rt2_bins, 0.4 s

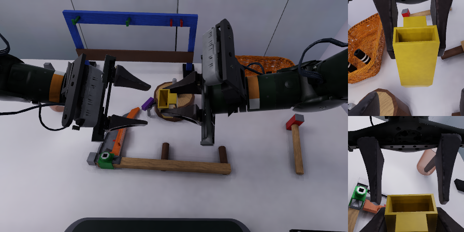R 233 -18 190, 19 92 -34, 91 -3 42, 36. L 244 37 169, 14 -91 -38, -91 4 -42, 69. Camera -19 -18 439, 65 -3 -76, 0 -100 3

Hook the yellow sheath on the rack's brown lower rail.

0 128 128 128 128 128 128 255 131 117 123 125 125 126 106
